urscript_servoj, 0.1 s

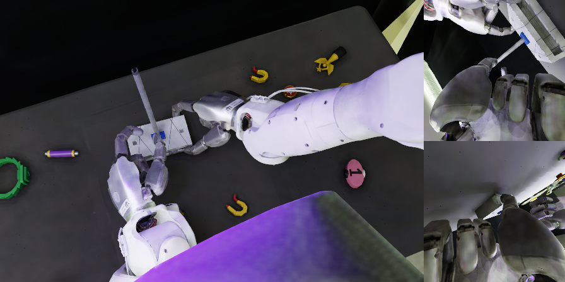R joints 94 -16 -61 71 -30 -38 9, 518 -44 15, 6 64 -76, -100 10 0, 69, tips -38 -56 204, -37 -138 202, -14 -76 99, 6 -79 90, 22 -88 79. L joints 18 -19 43 88 -111 -49 -26, 502 37 111, 76 -60 -26, 62 78 0, 21, tips -43 81 195, -40 109 194, -18 73 100, 1 74 93, 22 80 85. Camera 187 29 789, 35 -14 -93, -37 -93 0
servoj([1.6367, -0.2780, -1.0644, 1.2404, -0.5281, -0.6623, 0.1636]) # right
rq_move(68) # right
set_thumb([-0.038, -0.056, 0.204]) # right
set_index([-0.037, -0.138, 0.202]) # right
set_middle([-0.014, -0.076, 0.099]) # right
set_ring([0.006, -0.079, 0.090]) # right
set_little([0.022, -0.088, 0.079]) # right
servoj([0.3060, -0.3283, 0.7464, 1.5372, -1.9296, -0.8480, -0.4593]) # left
rq_move(198) # left
set_thumb([-0.043, 0.081, 0.195]) # left
set_index([-0.040, 0.109, 0.194]) # left
set_middle([-0.018, 0.073, 0.100]) # left
set_ring([0.001, 0.074, 0.093]) # left
set_little([0.022, 0.080, 0.085]) # left

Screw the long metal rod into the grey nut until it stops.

rq_move(184) # right
set_thumb([-0.037, -0.056, 0.204]) # right
servoj([0.3122, -0.3204, 0.7459, 1.5234, -1.9259, -0.8468, -0.4494]) # left
rq_move(192) # left
